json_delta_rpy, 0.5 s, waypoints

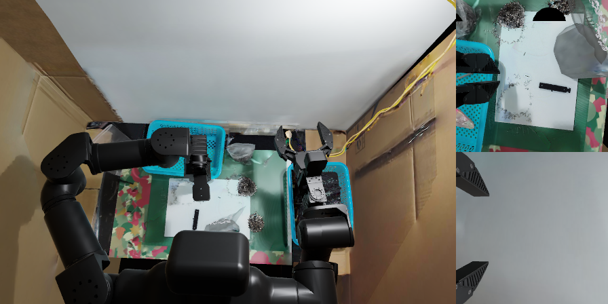R 482 -242 278, 96 13 -24, 13 -99 1, 108. L 341 61 88, -1 1 -100, -8 100 1, 13. Camera 80 -49 1229, 30 2 -95, 3 -100 -1

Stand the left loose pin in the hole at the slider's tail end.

{"left": {"position": {"x": -68.7, "y": -2.4, "z": -37.4}, "rotation": {"roll": -0.6, "pitch": 1.2, "yaw": -14.0}}}
